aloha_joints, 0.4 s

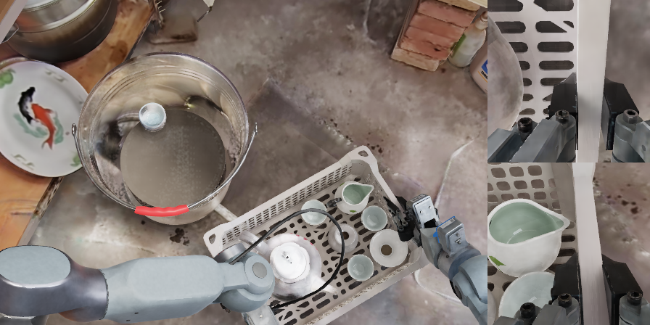R joints -96 61 31 88 22 -2 -12, 347 -350 87, 77 15 -62, 19 -98 0, 13. L joints 0 -73 94 -95 28 18 56, 257 12 78, 3 1 -100, -19 98 1, 13. Camera 122 52 1444, 28 -10 -95, -32 -95 0
[-0.008, -1.282, 1.638, -1.664, 0.480, 0.319, 0.983, 0.12, -1.670, 1.070, 0.547, 1.532, 0.388, -0.036, -0.211, 0.13]

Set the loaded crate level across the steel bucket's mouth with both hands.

[-0.122, -1.239, 1.589, -1.847, 0.436, 0.357, 1.081, 0.00, -1.815, 1.025, 0.659, 1.775, 0.454, -0.154, -0.185, 0.00]
